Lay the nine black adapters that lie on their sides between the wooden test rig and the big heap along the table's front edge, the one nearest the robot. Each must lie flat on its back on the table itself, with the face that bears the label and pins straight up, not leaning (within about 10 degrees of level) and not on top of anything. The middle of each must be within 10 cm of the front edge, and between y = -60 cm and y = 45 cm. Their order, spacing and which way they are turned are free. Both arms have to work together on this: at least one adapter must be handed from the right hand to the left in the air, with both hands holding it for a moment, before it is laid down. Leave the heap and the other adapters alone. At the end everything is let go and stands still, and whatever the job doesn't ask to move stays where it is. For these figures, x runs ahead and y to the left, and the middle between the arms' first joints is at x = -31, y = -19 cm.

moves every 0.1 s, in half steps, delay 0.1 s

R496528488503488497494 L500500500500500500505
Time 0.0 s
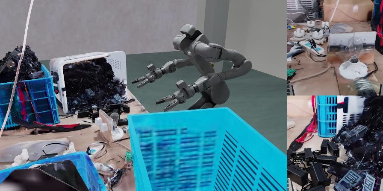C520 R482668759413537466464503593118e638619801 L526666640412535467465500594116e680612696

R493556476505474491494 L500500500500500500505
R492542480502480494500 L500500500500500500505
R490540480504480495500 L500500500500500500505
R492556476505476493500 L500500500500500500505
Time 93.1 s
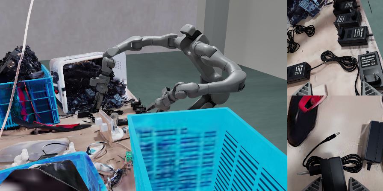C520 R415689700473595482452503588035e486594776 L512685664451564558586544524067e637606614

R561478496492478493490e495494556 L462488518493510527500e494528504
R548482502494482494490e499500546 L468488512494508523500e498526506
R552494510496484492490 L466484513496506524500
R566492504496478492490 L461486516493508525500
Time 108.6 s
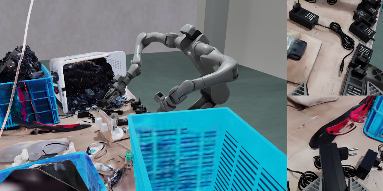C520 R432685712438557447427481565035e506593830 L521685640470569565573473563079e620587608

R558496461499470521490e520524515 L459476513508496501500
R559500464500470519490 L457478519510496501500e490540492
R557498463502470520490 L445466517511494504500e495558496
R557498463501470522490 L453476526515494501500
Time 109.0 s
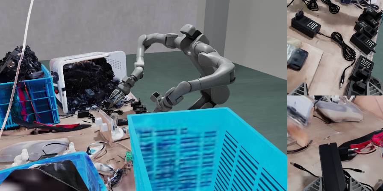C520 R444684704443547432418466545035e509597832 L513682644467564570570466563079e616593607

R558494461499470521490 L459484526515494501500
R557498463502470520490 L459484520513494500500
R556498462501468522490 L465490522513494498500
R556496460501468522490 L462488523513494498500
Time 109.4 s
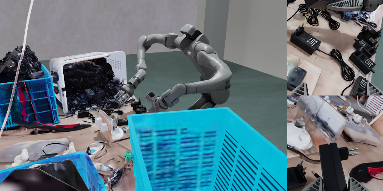C520 R454682697452540422416454528035e509598832 L507680649465557574567460563079e613601606

R557498463501470522490 L464490523514494496500
R558496461501468522490 L464488523514494496500
R557498463501468522490 L464486523513494498500
R556498462501470522490e491512488 L464488523513494498500
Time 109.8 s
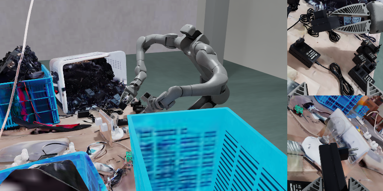C520 R466681688466533412422438507035e506599830 L499677654462550578563452561079e608608607

R556500462502470520490e492512487 L469492521511496498500
R549498468500474517490 L477492517509496499500
R534496476500480513490 L485494512507498498500e486492497
R527494478500484511490 L490498509e487488495
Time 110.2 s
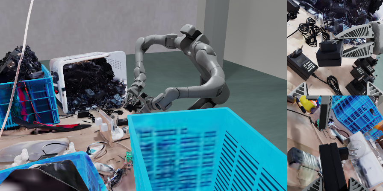C520 R475682683479531407430429492034e504600827 L495676659461544581560446559079e605611607

R527492478500486511490 L486494497502498501500
R524490479499486510490 L489494500
R516492484499488510490 L496500505
R513492486499490508490 L496500505
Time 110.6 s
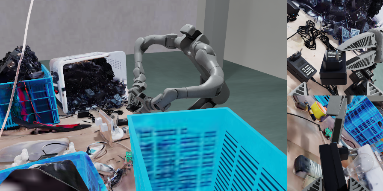C520 R480681680485530406435425486034e502600825 L492675658460543581560446559079e604610607

R510492489499494504490 L499500504503500499500
R508492488499494504490 L499502504e495488496
R508492488498494506490 L499502504e495486496
R510492489498494506490 L494496498500498500500
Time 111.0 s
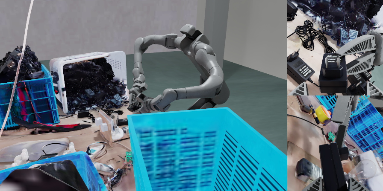C520 R481681678488530405438423484034e501600824 L492676660461542582560444558079e603610607

R510490489499494504490 L494496500
R508490490499494504490
R505492493
R500492494
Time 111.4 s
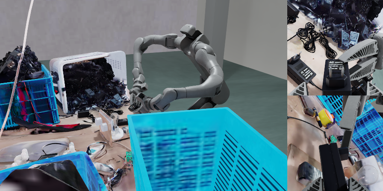C520 R483681677490530405440422481034e501600823 L491675659460542581559444558079e602609606

R500492494
R501492496
R501492496
R501492496
R501492496
R501492496
R501494496
R501496498
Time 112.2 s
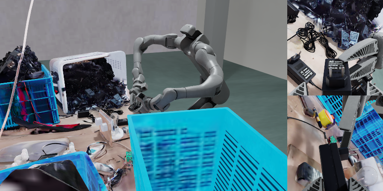C520 R483681677491529405441421481034e501599823 L491675660460542581559444558079e602609607

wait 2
L487512525497502497500
L475524548493504495500
L478512543494506498500
L480510540
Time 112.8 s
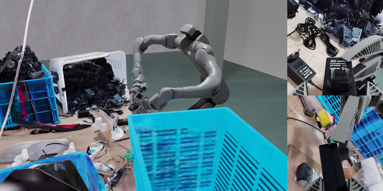C520 R483681677491529405441421481034e501599823 L489678665462545581558444559079e599611607

L477520543498502499500
L485516537
L490506524
L497504509497500501460
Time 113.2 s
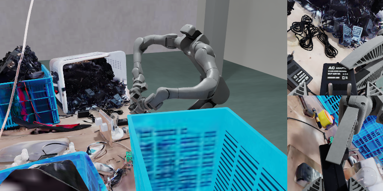C520 R483680677491529405441421481034e501599823 L485681672463546581558444559079e595615608

L501502504497500501460
L502500501500500500460
L502500501500500500460
L500500500500500500460
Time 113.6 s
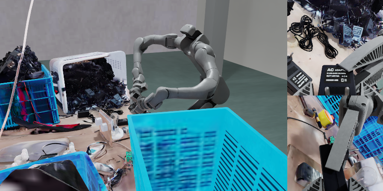C520 R483681677491529405441421481034e501599823 L485682673463547580559445559063e595615608

L500502500500500500460
R501500498500500500515
R501500498500500500515
R500500500500500500514
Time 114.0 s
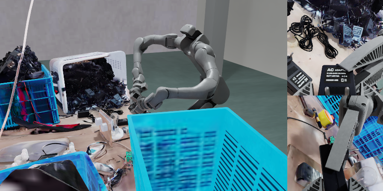C520 R483680677491529405441421481039e501599823 L485682673463547580559445559063e595615608

hold
hold
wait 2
R500494530500502500500
R501486558
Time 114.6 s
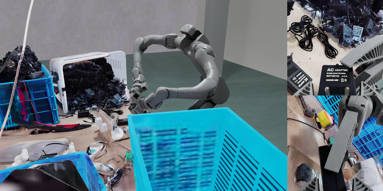C520 R484679678491529405441421482046e502599825 L485682673463547580559445559063e596615608

R497486558501504498500
R480490546498512493518 L519502477495492502490e539476490
R468496542496518488518 L539506454489484507490e579460487
R474502531498514489510 L543508462490488505490
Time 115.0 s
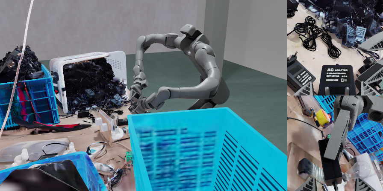C520 R482677687487528405438423485058e507597831 L485681669458548577557448563063e599613608

R464508523496520486500 L547520474494492500490
R448514522497530480500 L540510470493488502490
R441520522495534477500 L544510467493488502490
R440518519495532479500 L550518473494490500490e564482510
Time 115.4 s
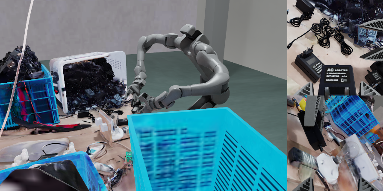C520 R473678692475527407428430499062e511598834 L492682660449551570553454572063e613605607

R443522523495532477500 L546518472493488502490e567498515
R444522521495532477500 L553532481494488498490
R444522521495532477500 L557534484495490496490
R446522521495532477500 L552524480494490498490e570526524
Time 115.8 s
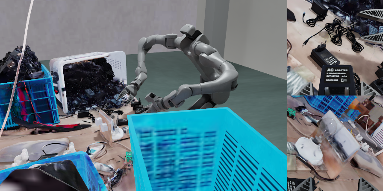C520 R460680695458528414421442520062e511601833 L498682652441553561547461579063e625602610

R447522519495532477500 L551524475494488500490e578540532
R447522518495532477500 L549518475497486503490
R454522516497528480500 L554518468494484504490
R461520516498524482500 L555518458490482505490
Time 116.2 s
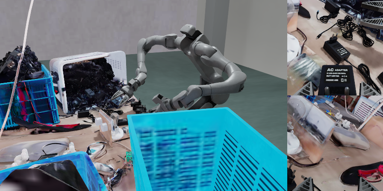C520 R447683699442533425420458543062e509603831 L507684643433555550539469586063e641607617

R468518514498520487500 L551516465492484504490
R468516512496520486500 L549514464492484504490
R463520515497524484500 L547508455490484505490
R466518513497520484500e497516490 L544508460492484506490
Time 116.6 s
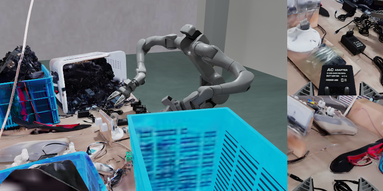C520 R440684701436536433423467555062e507604829 L515686634427555539531476592063e654608624

R466520513497520484500e497518490 L544508460492484506490
R462528523498524482500 L548506453489482507490
R468524518499520485500 L542506458489484507490
R466518513499520485500 L544506458491484507490
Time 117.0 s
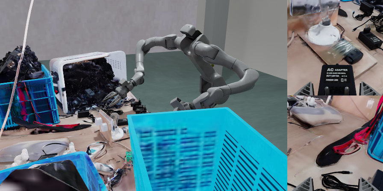C520 R431686704430542443431478568062e505606826 L525689623420554524519485597063e666608635

R458518517497524484500 L545504450489482507490
R466516513498520487500 L541504455490484505490
R463520515497522484500 L540510459489484507490
R454520518496528482500e486516474 L542518453488482509490
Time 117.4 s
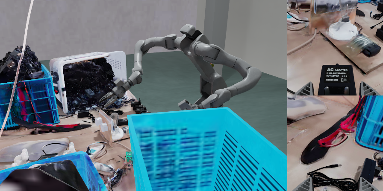C520 R424688706427548452439486578062e502607822 L532690615416553512509492599063e672609643

R468516514498520487500e491516482 L531516466494488504490
R471528517500520483500 L523530472495490502490
R459526522497526480500 L519544475494492504490
R469512510498516489500 L514532479497494503490
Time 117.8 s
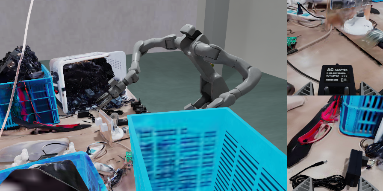C520 R415690709425555463453495588062e500609817 L539696608414550502501498600063e675611649

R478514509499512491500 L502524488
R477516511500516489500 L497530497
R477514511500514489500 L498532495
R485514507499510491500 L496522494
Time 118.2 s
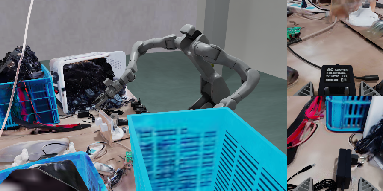C520 R408692711426560471463500593062e497609813 L540704606413550500499498600063e674615651

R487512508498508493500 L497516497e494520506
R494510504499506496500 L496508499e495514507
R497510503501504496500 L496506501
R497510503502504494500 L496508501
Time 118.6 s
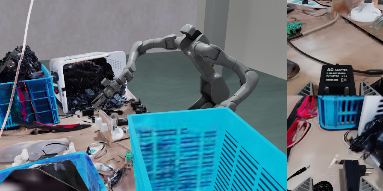C520 R406692711426562473467502595062e496609811 L540707605413550500499499600063e672618651

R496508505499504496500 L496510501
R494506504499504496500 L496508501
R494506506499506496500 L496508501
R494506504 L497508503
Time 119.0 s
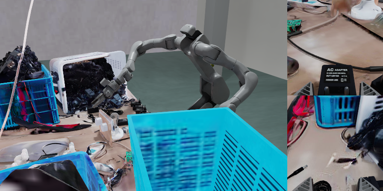C520 R405693712427564475470503595062e495609809 L540710605413550499499499600063e672619651

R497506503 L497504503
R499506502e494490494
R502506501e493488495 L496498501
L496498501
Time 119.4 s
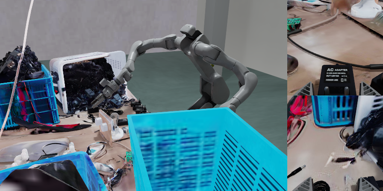C520 R404693712427564476471503596062e495608809 L540710605413550499499499600063e671620651

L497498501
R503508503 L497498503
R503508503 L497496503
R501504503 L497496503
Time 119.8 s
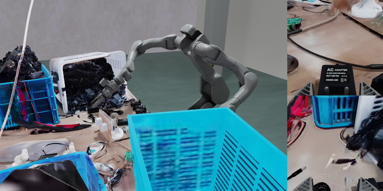C520 R404693712427564476471503596062e495608808 L540710605413550499499499600063e671620651

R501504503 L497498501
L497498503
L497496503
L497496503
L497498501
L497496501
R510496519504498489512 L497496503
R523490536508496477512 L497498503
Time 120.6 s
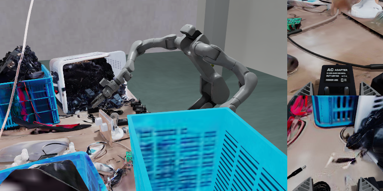C520 R405694713428566476471503596065e495607809 L540710605413550499499499600063e671620651

R523476542509494475507 L497498503
R519470536507494479500 L497496503
R512474527505494485500 L497496503
R510478520505496487500 L497498501
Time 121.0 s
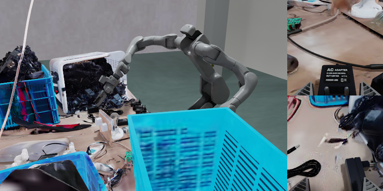C520 R411693721442578478468502595073e495599813 L540710605413550499499499600062e671620651

R508482520504496489500 L497496501
R505482515503496492500 L497496503
R504486514503498492500 L497498503
R503488510502498494500 L497498503
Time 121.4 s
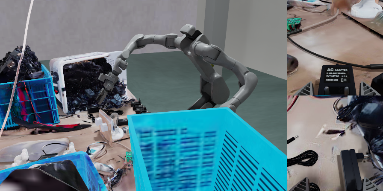C520 R414691725449584479466502594073e495596815 L540710605413550499499499600062e671620651

R500488506501498496500 L497496503
R502490505501498496500 L497496503
R502490507501498496500 L497498501
R504488508502498494500e497480497 L497496501
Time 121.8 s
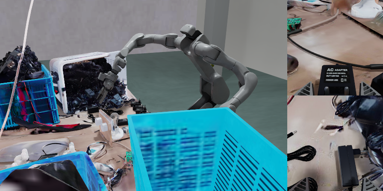C520 R415690727452586480465502594073e494594815 L540710605413550499499499600062e671620651

R502490505e495480496 L497496503
R498490499 L497498503
R499494497 L497498503
L497496503
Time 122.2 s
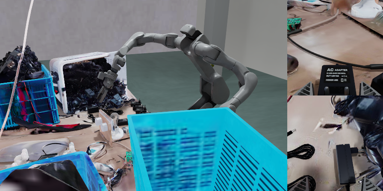C520 R415689728454587481465502594073e494592814 L540710605413550499499499600062e671620651

L497496503
L497498501
L497498501
L497496503
L497496503
L497498503
L497496503
L497496501
L497496501
L497498503
R482522504500502500493 L497500503
R463546508500502500493 L497500503
R468542512 L497500503
R470546508 L496500501499500502515
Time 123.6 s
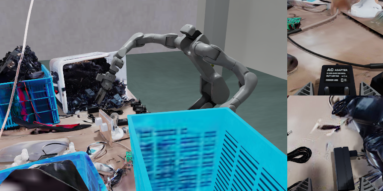C520 R410694729454587480465503594067e493594811 L540711606413550500499499600062e671620651

R460554505 L496498501499500502515
R470546507 L497498501500500500514
R478540501 L502478501500500500507
R476542496 L506458500500500500505
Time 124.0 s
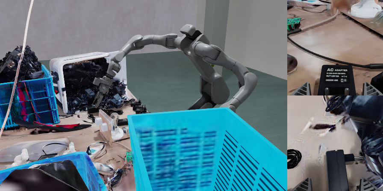C520 R405701729455587480465503594067e492597808 L540710606413549499499499600071e671620651

R482534498 L508444503
R490522499e499524485 L508442507
R493510502502502501460e501518492 L505444510
R499508504503502499460 L502450513503504499500
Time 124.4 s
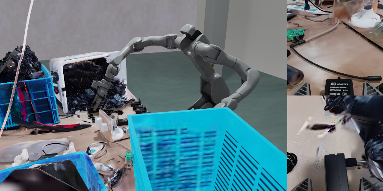C520 R402706728454587480465503594057e491600804 L542699605413549499498500600072e675614652

R499502504502500501460 L493456521505506498500
R497500501500500500466 L484462526508508496500
R497500501500502500466 L477470534510512495500
R497500501500502500466 L472476539513514494500
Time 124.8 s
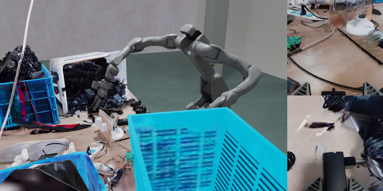C520 R402707729455587481465502594034e491601803 L540691608414551503502496600072e676609651

R515478488 L470480538511512493500
R529456476 L470482536510512495500
R529444472 L474486533510510497500
R527442471498498506490 L473486529510510497500
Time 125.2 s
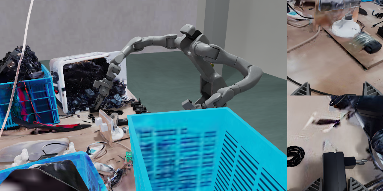C520 R408702725456588482466502594034e491599805 L535688615418555515510488599072e673606643

R532442469498494506490 L472484532510512495500
R531448471498494506490 L473486529508512494500
R533460471498486512490 L472486532510512495500
R544470467498476516490 L468484537513514494500
